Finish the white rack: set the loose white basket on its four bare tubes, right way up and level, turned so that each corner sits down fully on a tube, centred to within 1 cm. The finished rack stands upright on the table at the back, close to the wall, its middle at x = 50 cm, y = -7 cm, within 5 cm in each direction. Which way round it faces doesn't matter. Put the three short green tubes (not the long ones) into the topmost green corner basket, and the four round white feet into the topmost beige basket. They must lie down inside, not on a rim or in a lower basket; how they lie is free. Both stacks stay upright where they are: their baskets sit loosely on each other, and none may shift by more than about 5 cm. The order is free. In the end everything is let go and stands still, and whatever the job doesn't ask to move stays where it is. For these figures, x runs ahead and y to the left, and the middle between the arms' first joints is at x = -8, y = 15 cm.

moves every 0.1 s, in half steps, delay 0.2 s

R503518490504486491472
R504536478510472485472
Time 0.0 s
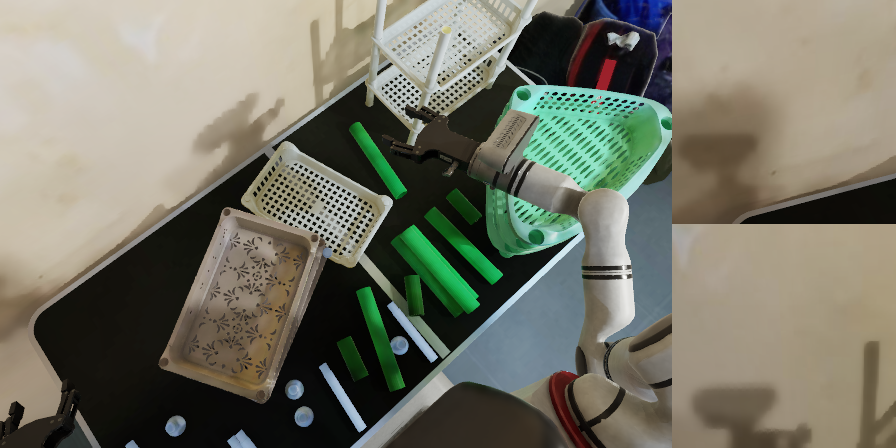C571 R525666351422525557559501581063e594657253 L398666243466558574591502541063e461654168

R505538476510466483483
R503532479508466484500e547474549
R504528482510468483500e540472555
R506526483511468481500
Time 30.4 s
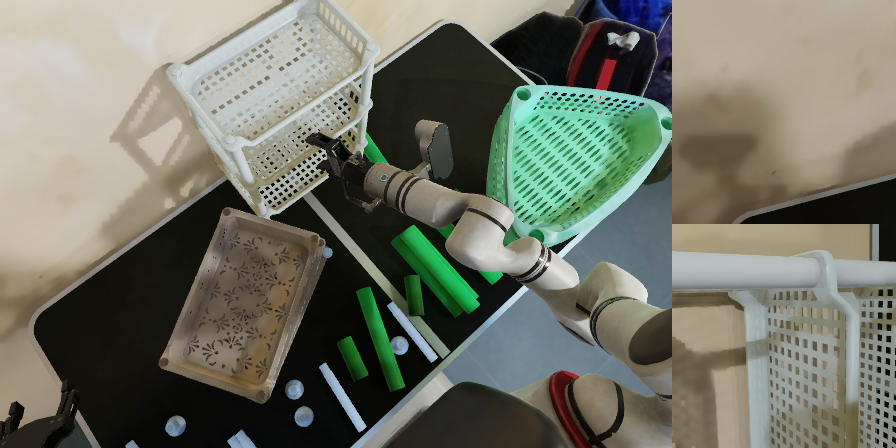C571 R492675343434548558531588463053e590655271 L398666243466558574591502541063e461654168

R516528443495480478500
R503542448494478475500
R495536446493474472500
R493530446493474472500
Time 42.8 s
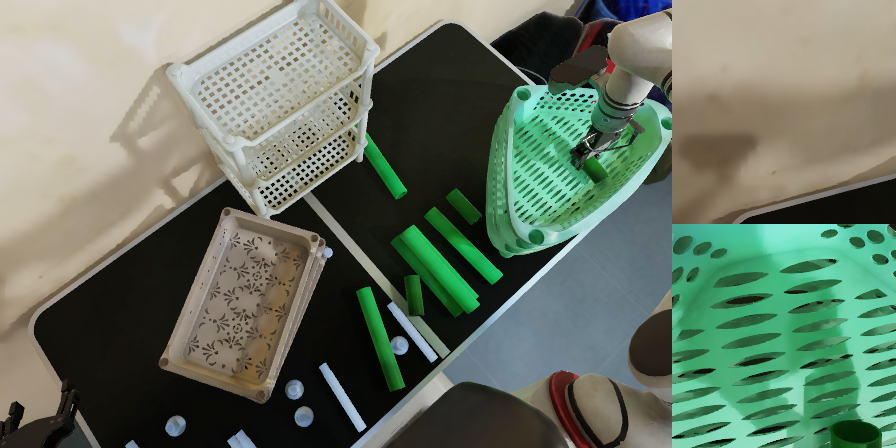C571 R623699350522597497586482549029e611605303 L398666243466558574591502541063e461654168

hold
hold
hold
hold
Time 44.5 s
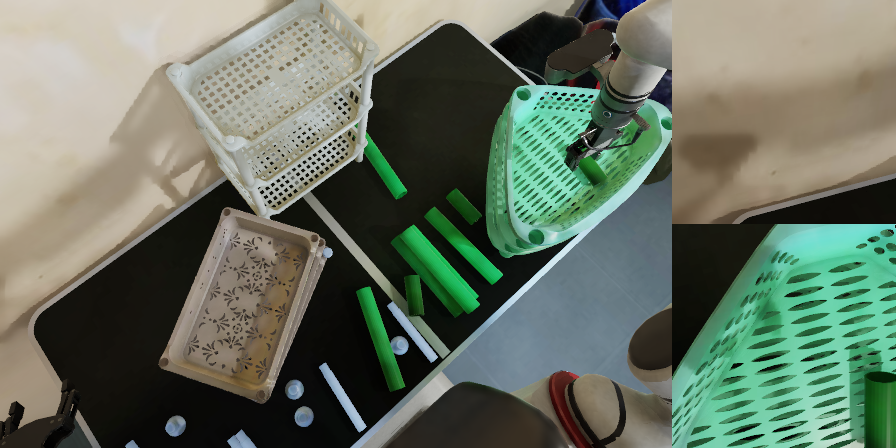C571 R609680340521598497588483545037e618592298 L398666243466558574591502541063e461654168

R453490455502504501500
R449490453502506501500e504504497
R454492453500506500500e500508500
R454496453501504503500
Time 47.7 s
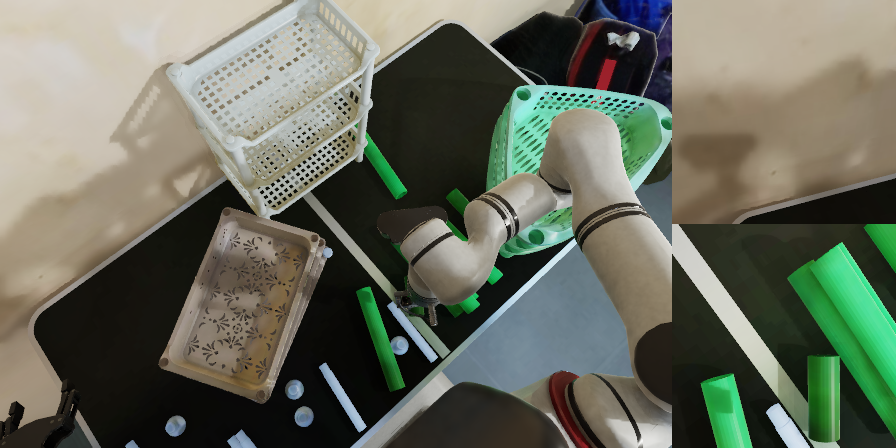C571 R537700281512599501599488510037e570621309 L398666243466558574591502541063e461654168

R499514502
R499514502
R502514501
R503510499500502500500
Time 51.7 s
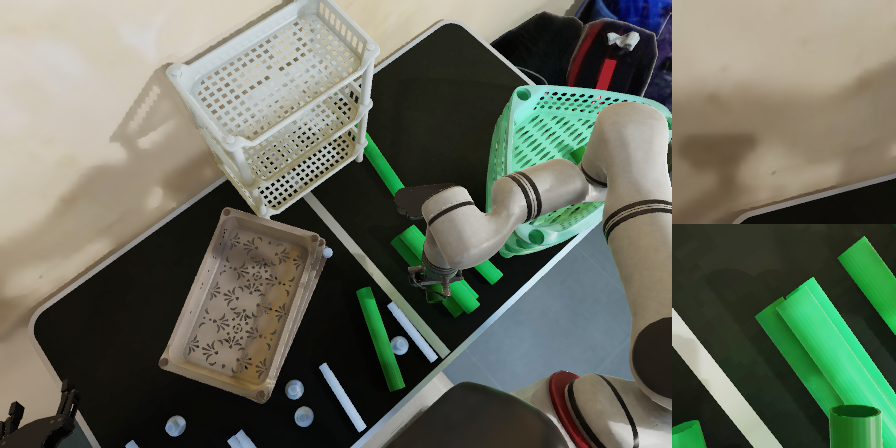C571 R545700292512599501599488508027e584617310 L398666243466558574591502541063e461654168

R573428551
R575440552502502496490
R571458545
R562470541
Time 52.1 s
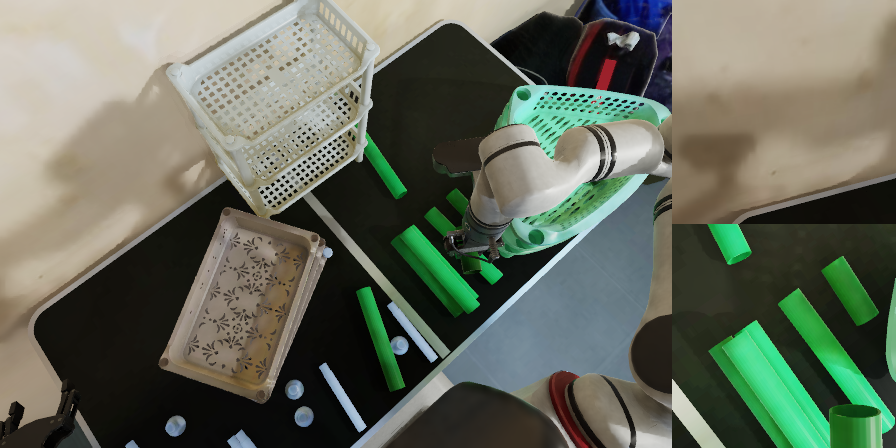C571 R558684301513599501599487510027e598604310 L398666243466558574591502541063e461654168

R556478536502504496490
R555484538
R556488540
R559492539499502497490
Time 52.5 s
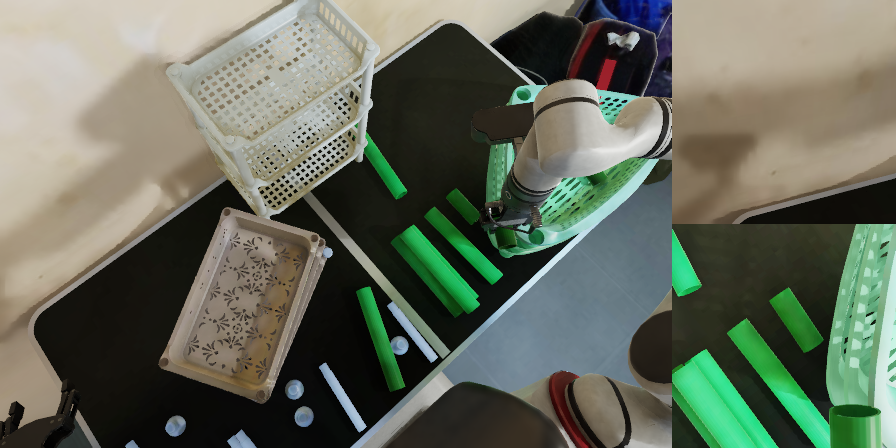C571 R569678309515599502598485510027e609597305 L398666243466558574591502541063e461654168

R560498538
R557504539
R556504540e527504475
R554512539e523510480
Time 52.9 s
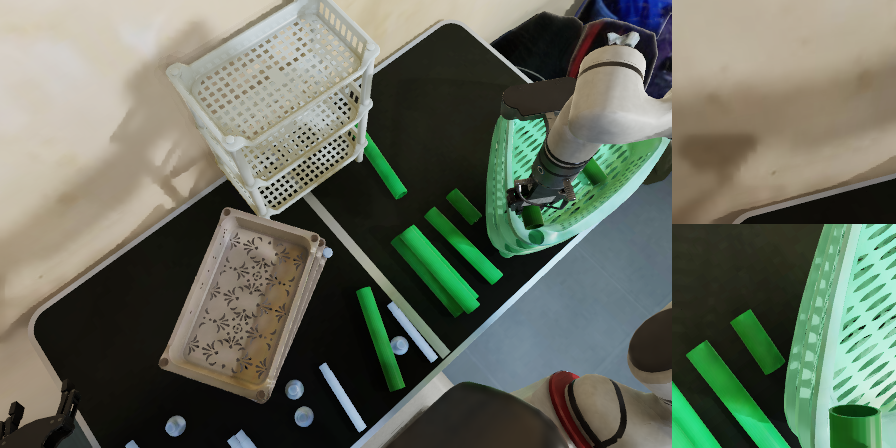C571 R582676318516599501598484511027e617592299 L398666243466558574591502541063e461654168

R554522535
R549532532
R544538532501502498490
R537548525
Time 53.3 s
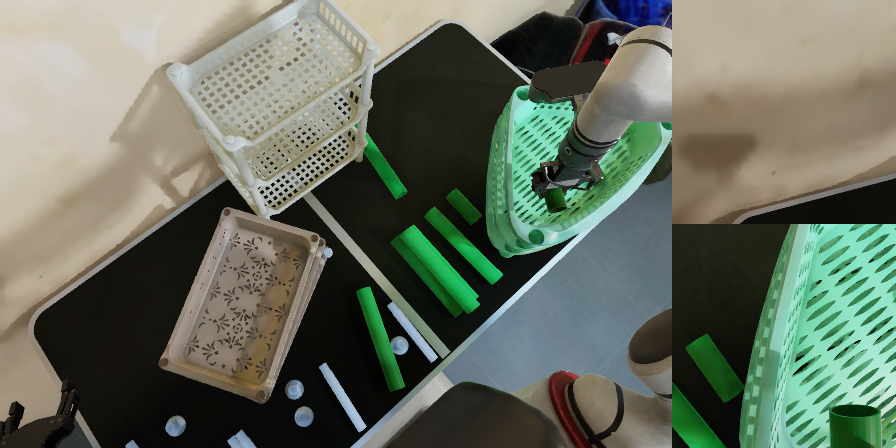C571 R594679326517599502598483510027e622594295 L398666243466558574591502541063e461654168

R528550520
R516536512
R507530508
R505532507
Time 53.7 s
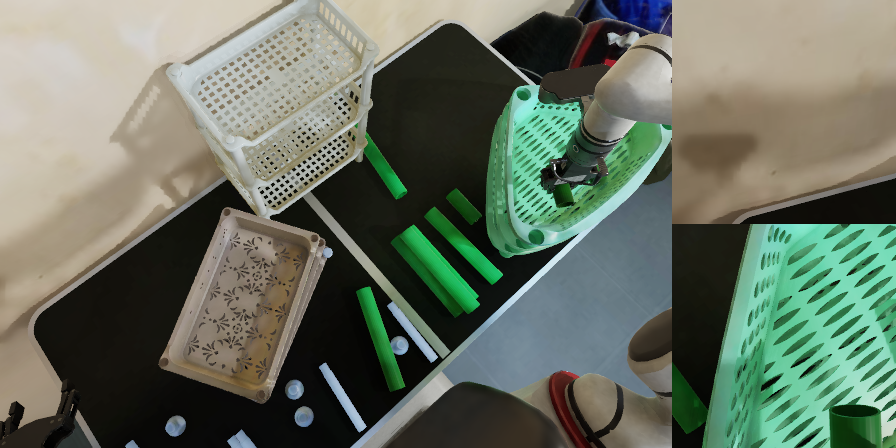C571 R602688331518598502598482510027e623598293 L398666243466558574591502541063e461654168

R505532504
R503526504
R501520503
R501518503
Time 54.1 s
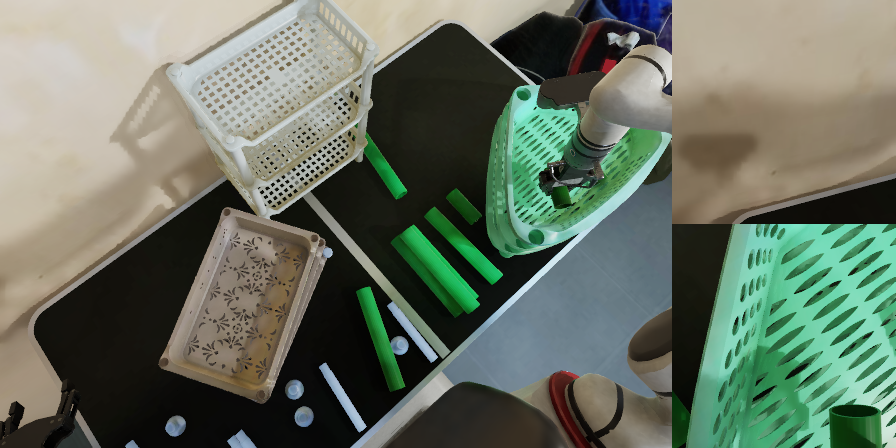C571 R603694333518598502598482510027e623602293 L398666243466558574591502541063e461654168

R501516503
R501516503
R502516505
R501514503
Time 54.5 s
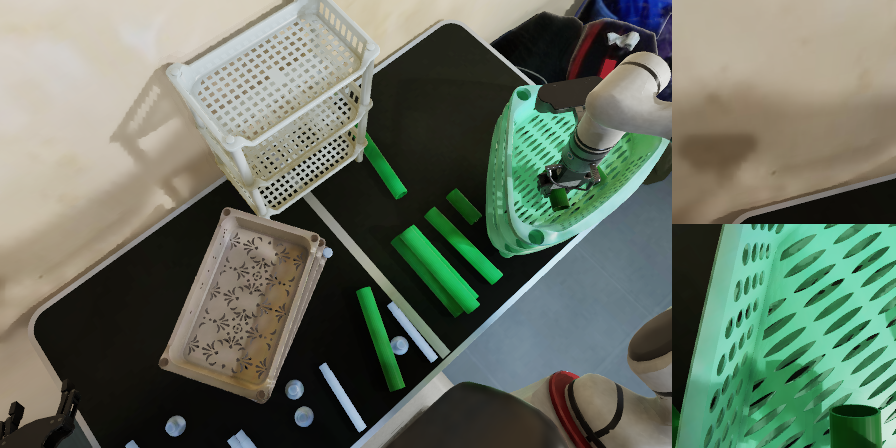C571 R604697333518598502598482510027e623604293 L398666243466558574591502541063e461654168

R496506503500498500520
R495502502500498500520
R495502502502500501516
R497502501
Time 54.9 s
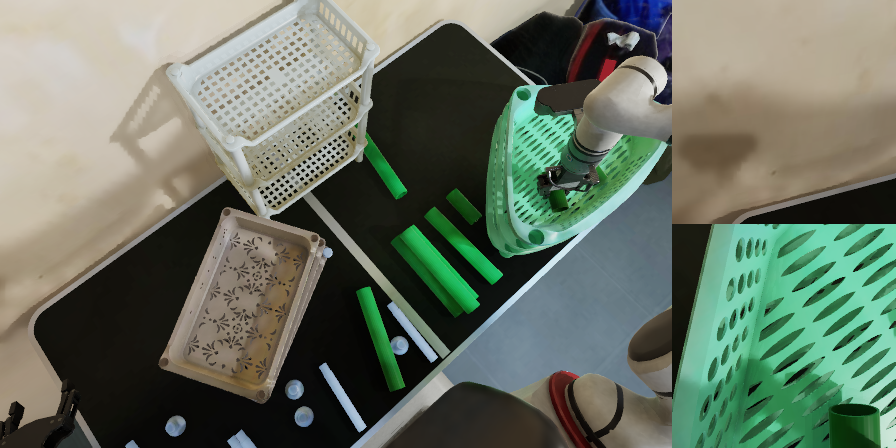C571 R605699333518598502598482510036e622605293 L398666243466558574591502541063e461654168

hold
hold
R496500500
R496500500
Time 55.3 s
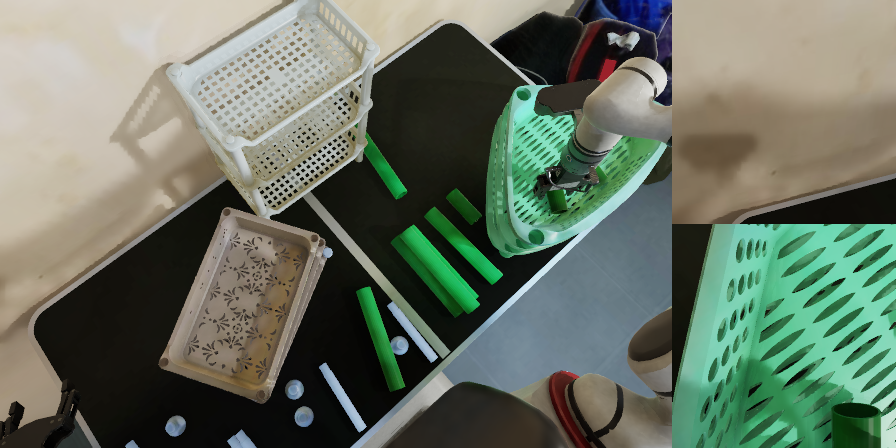C571 R605699334518598502598482510046e623605293 L398666243466558574591502541063e461654168

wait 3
R496456500
R493412501
R498406504498496499491
R498422499496492498491
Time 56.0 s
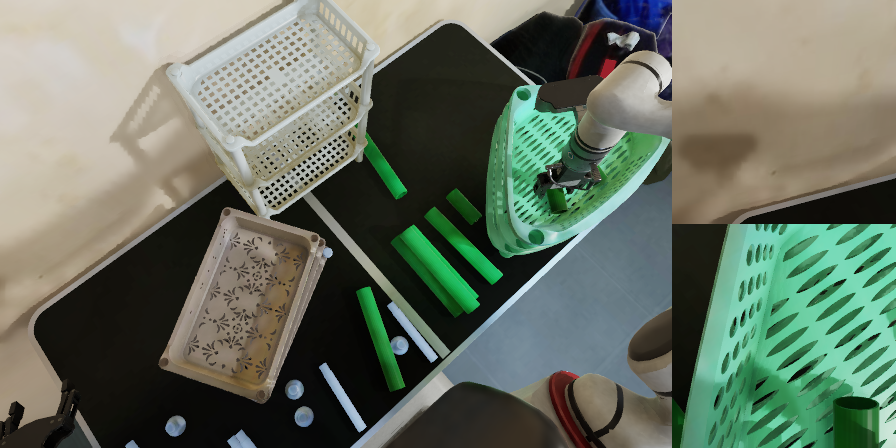C571 R603693333517599502598483510046e623602293 L398666243466558574591502541063e461654168

R482434496498490499494
R470438494498488499500
R452454488497486501500
R442470487497486501500
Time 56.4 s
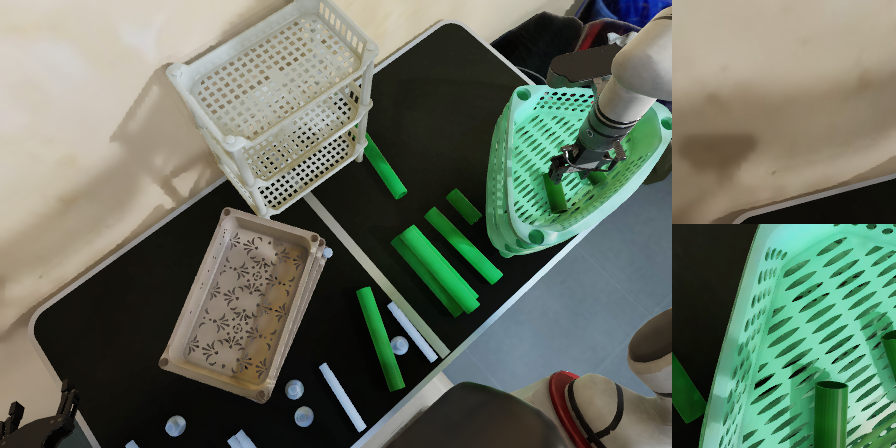C571 R602679333518598501597482515037e622593294 L398666243466558574591502541063e461654168

R433492483496484500500
R429506481496482500500
R431512482495482502500
R434518486495480502500
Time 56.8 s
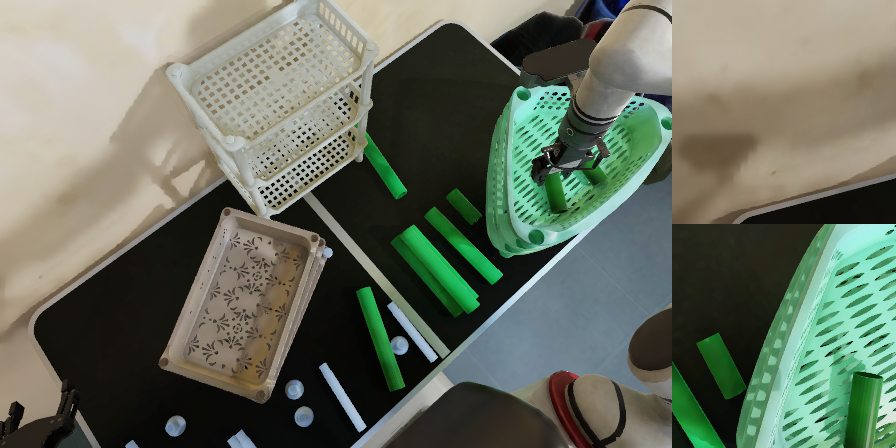C571 R591673330518598500595482524037e618591298 L398666243466558574591502541063e461654168

R434526486496480500500
R434526484496480500500
R437532488495482502500
R443538490496482500500e453544519
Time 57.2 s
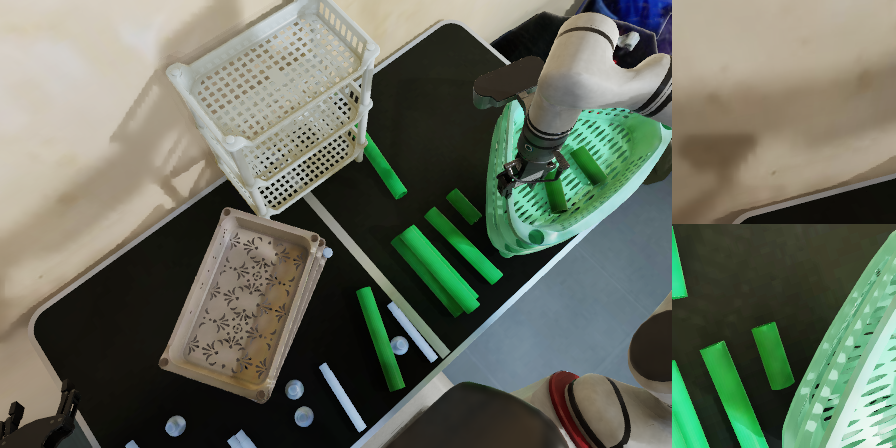C571 R577678326518598499591484539037e609597305 L398666243466558574591502541063e461654168

R451548496496482500500
R457556502495484502500
R477560511496488500500
R490554515497488501500
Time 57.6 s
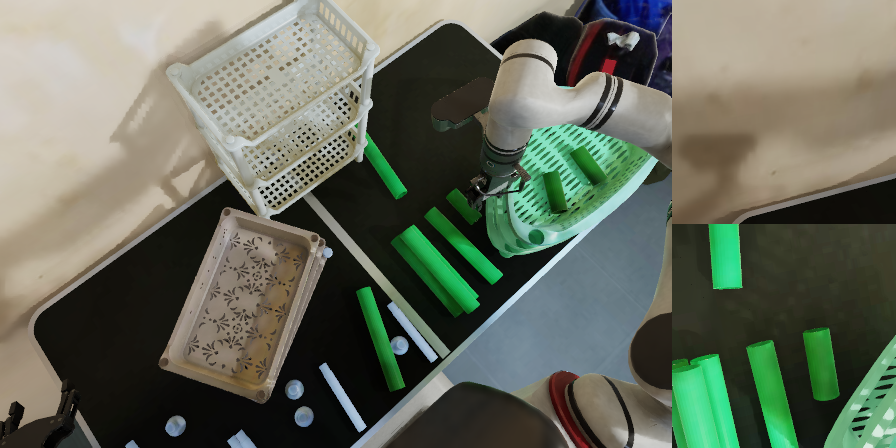C571 R566687325518598498585485550037e600605309 L398666243466558574591502541063e461654168

R497538512497492501500
R506530512
R511526514498496499500
R514522513
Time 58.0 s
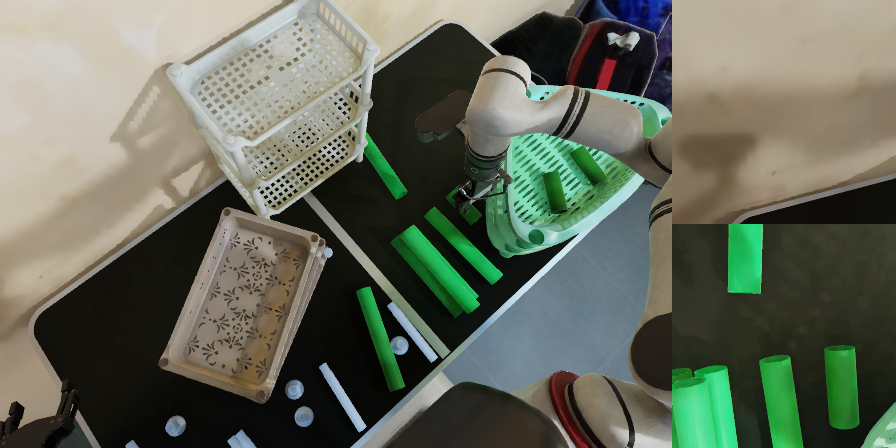C571 R564696327518598497581487557037e597610309 L398666243466558574591502541063e461654168

R509518509500498500500
R508516506
R508514506498498499500
R508514506
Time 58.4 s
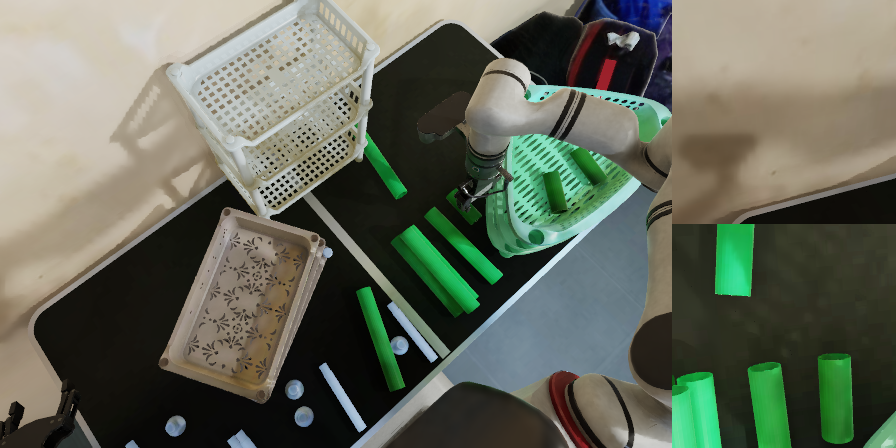C571 R566700330518598497580487559037e597612309 L398666243466558574591502541063e461654168

R505512507500498500500
R505512507
R507510503
R504504500
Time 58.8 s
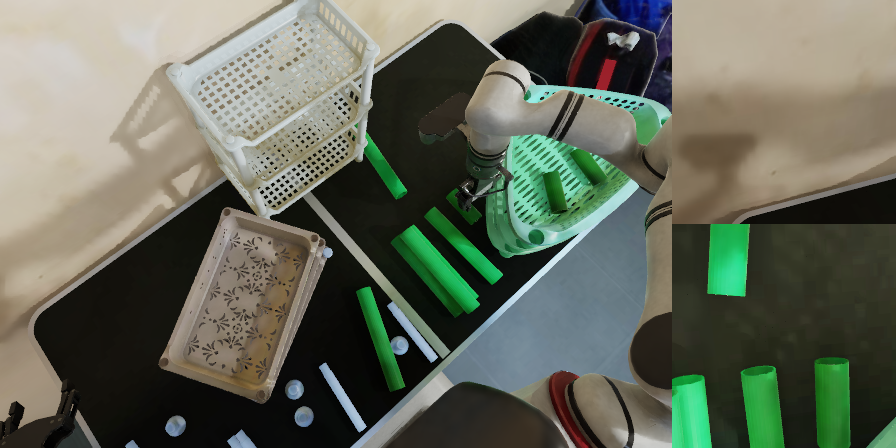C571 R568703331518598497579487560037e597613308 L398666243466558574591502541063e461654168

R500502500
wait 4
R490518515500498500507
R482536529500498500507
R475544533499498502505
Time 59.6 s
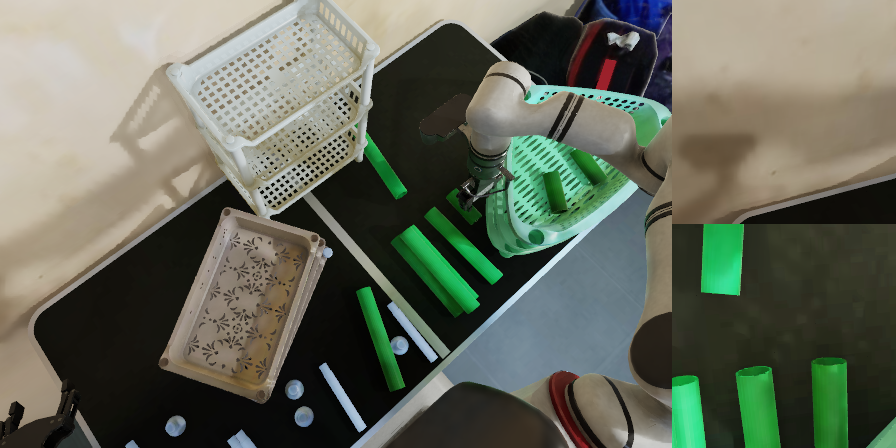C571 R568705332519598497579487560038e596614308 L398666243466558574591502541063e461654168

R474544530
R483526516
R493526501
R504532500
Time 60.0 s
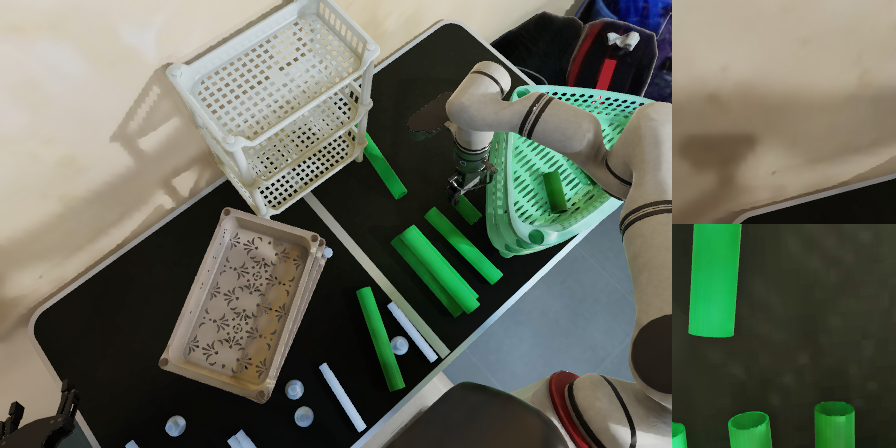C571 R565712338518598496578488561044e589618309 L398666243466558574591502541063e461654168

R508534497
R508528497
R506524496
R506520496
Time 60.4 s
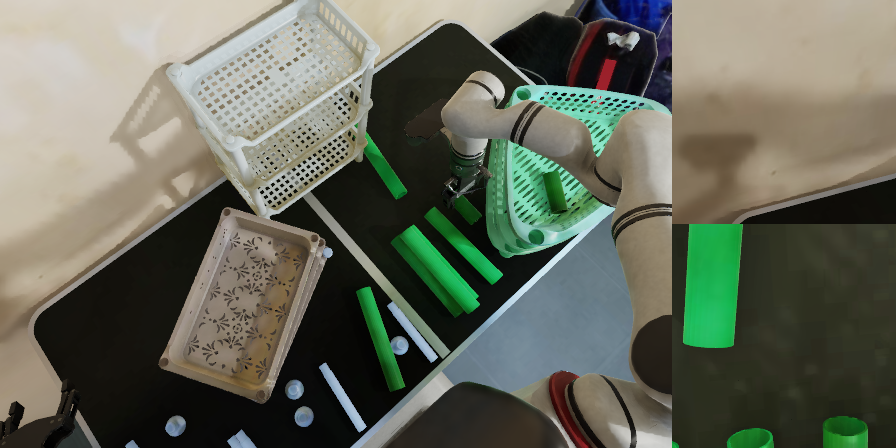C571 R565718339518598497578488561044e587621308 L398666243466558574591502541063e461654168

R504516497
R504516497
R505516498
R505516498
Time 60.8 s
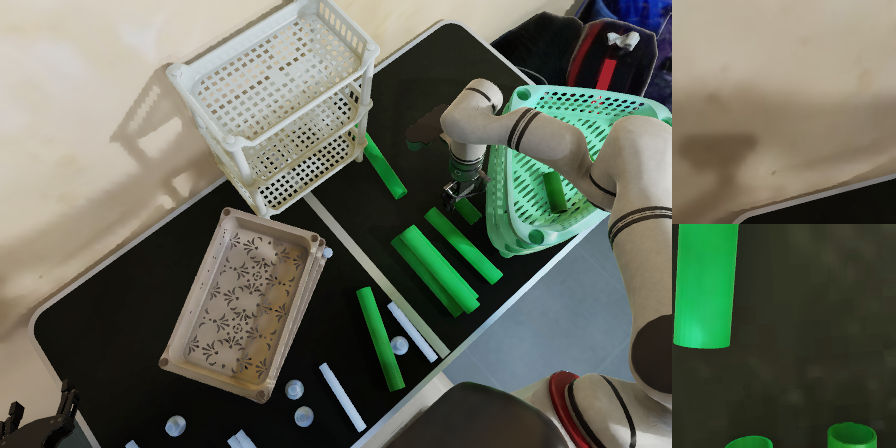C571 R565722338518598497578488561044e587623308 L398666243466558574591502541063e461654168

R505510498
R502504496500500500460
R503500499500500500460
R503500499500500500470
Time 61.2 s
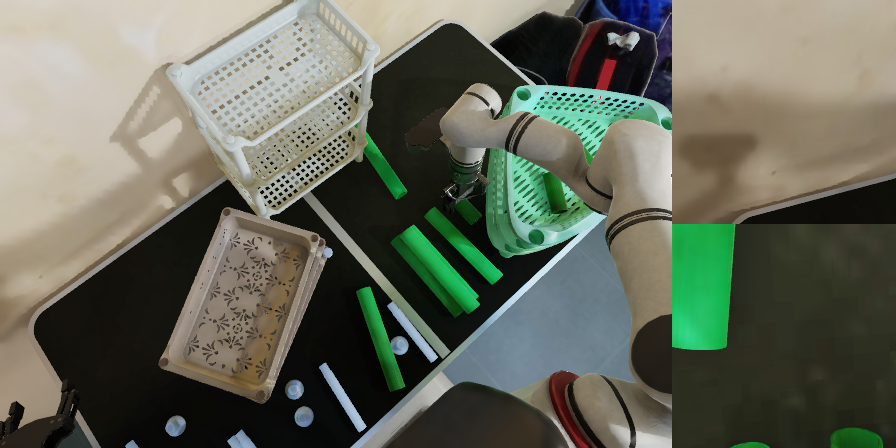C571 R566724338518598497578488561044e586624307 L398666243466558574591502541063e461654168

R503500499500500500474
R503500499500500500474
R503500499500500500474
hold
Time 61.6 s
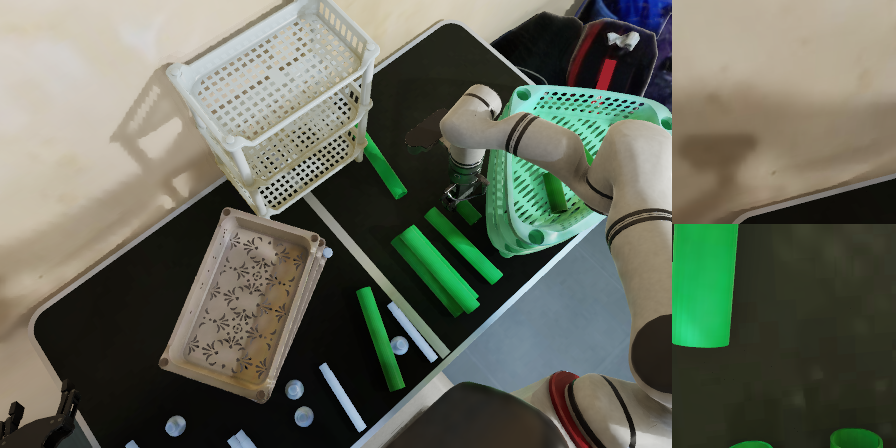C571 R566724338518598497578488562027e586624307 L398666243466558574591502541063e461654168

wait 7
R484476506
R468450511
R464412509
R476390499
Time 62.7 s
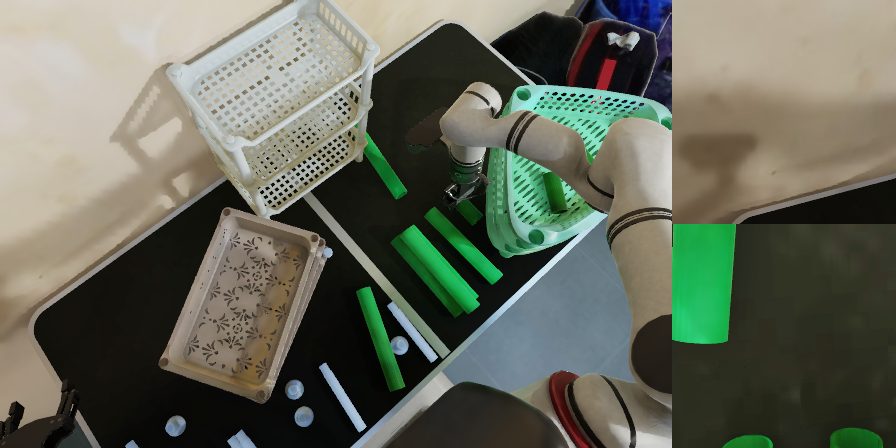C571 R565722338518598496578488561027e586622308 L398666243466558574591502541063e461654168

R493380501
R495380502
R500380504
R502380505504498500490
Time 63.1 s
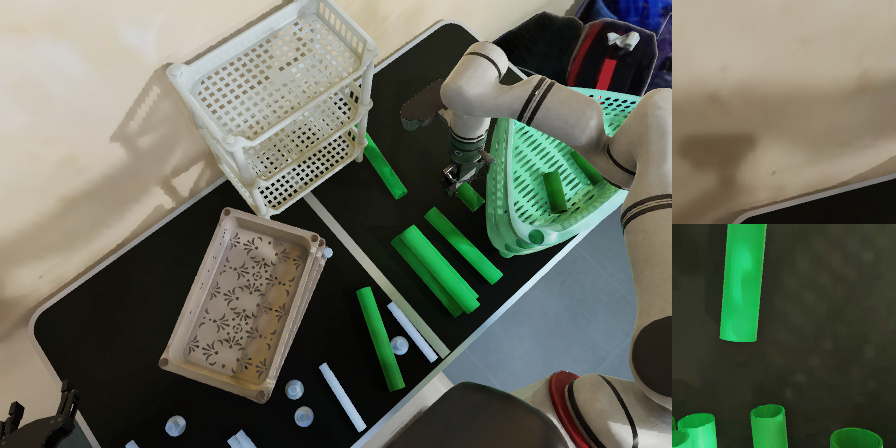C571 R561703338518598496578488561027e587614311 L398666243466558574591502541063e461654168

R514382511506498501490
R523384516506496501490
R532408520506496501490
R532430520505496503490
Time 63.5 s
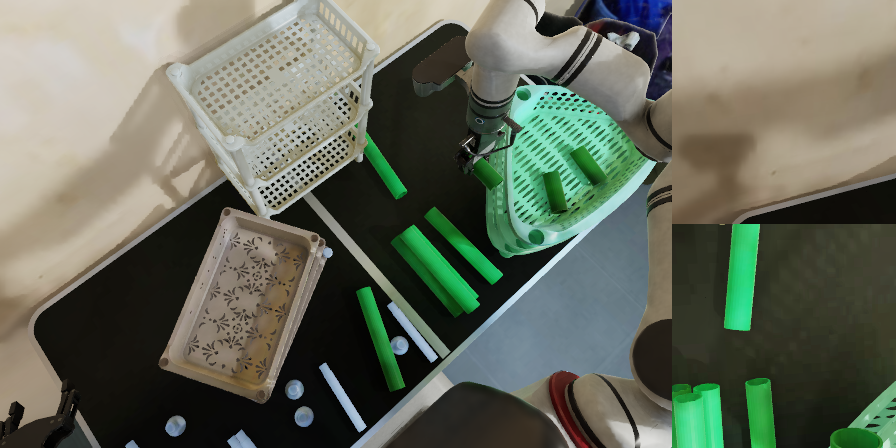C571 R561679338517598498578488562027e591601312 L398666243466558574591502541063e461654168

R543452521504498502490
R552462525504500500490
R559476529504500500490
R560486531505500503490
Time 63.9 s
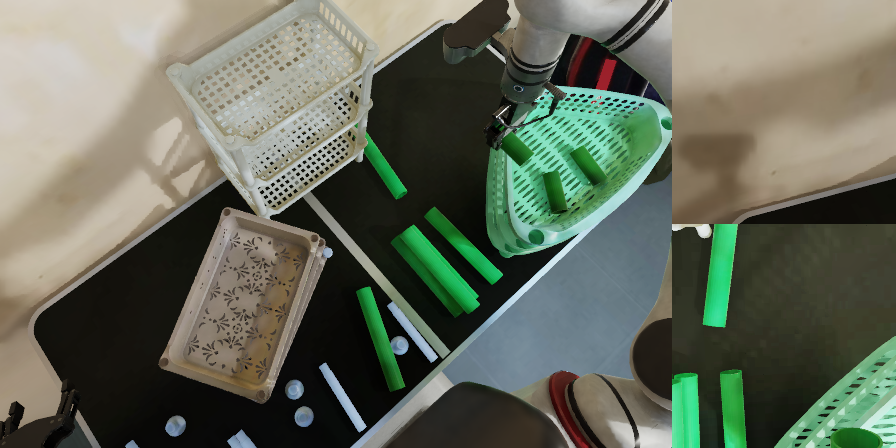C571 R570663343516599503576486564027e597591310 L398666243466558574591502541063e461654168

R562500532505500503490
R562508532
R560518531504500500490
R557526530
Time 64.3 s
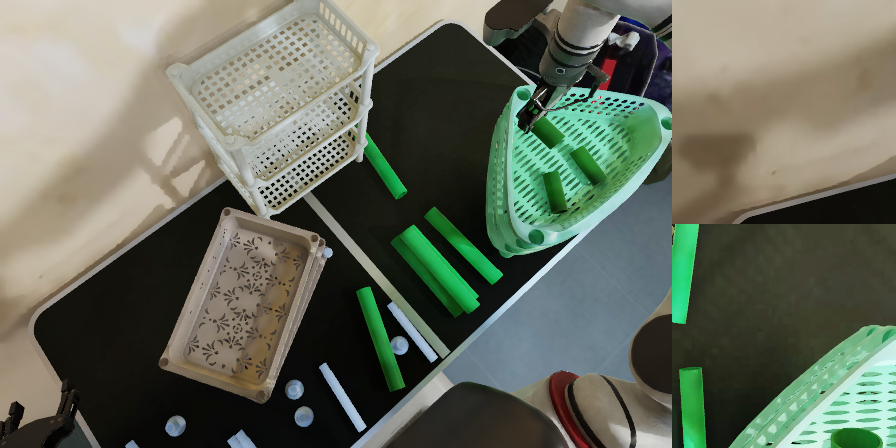C571 R582661350515599506575485565027e604588307 L398666243466558574591502541063e461654168

R552536525504500502490
R546544524
R538558518502498501490
R532564516
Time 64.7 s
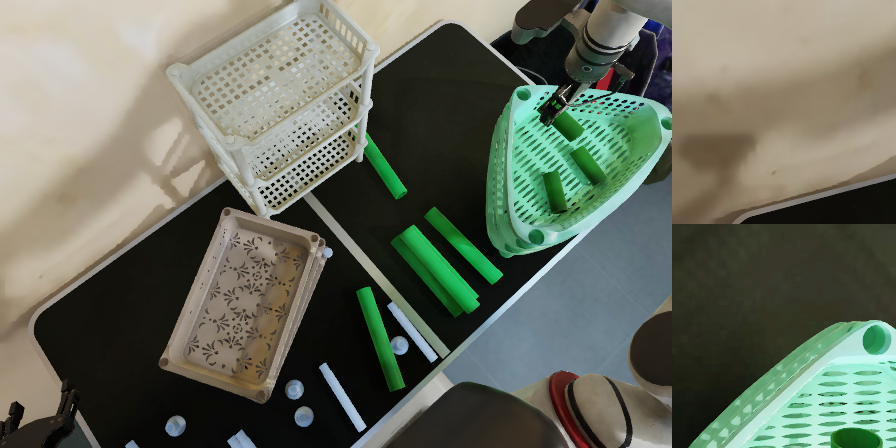C571 R594667356514599509574483565027e609590305 L398666243466558574591502541063e461654168

R528564511502498501490
R520562510
R513558504
R508550502
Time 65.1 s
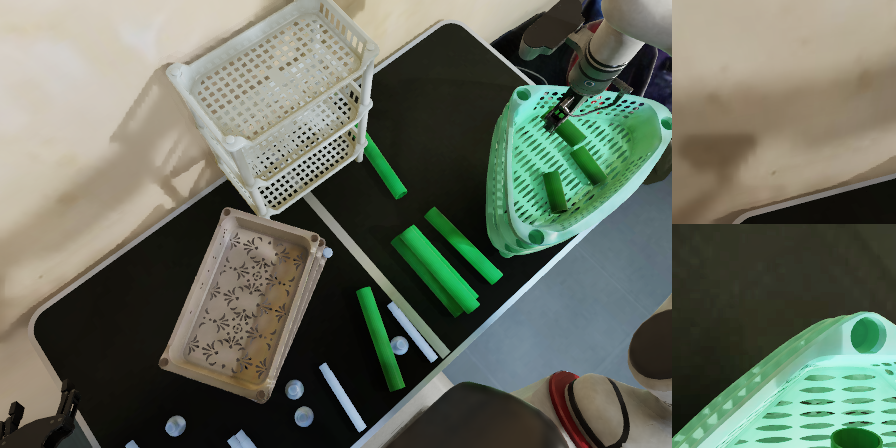C571 R600679359514598511573482566027e612596303 L398666243466558574591502541063e461654168

R505540503502500501490
R505530503
R504526500
R502522501
